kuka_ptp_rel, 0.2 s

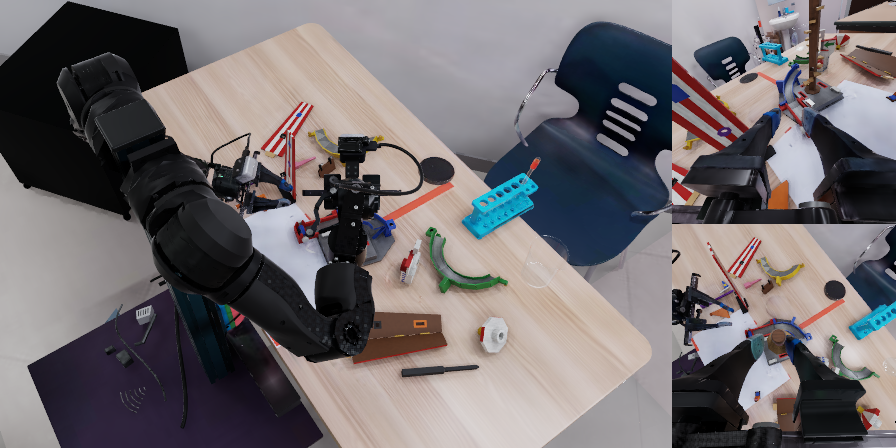R joints 37 37 -52 101 49 10 -51, 324 -16 210, 39 58 -71, 83 -56 0, 26. L joints 0 -40 51 65 -20 0 -42, 262 109 95, 75 -63 -20, -66 -72 -20, 26. Camera -98 -572 1094, 33 47 -82, 83 -56 1

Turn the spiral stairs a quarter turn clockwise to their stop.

R: PTP_REL {A1 1.29, A2 0.15, A3 -0.06, A4 -1.99, A5 1.27, A6 4.50, A7 0.55}
R: GRIP(25.7)
L: GRIP(27.2)
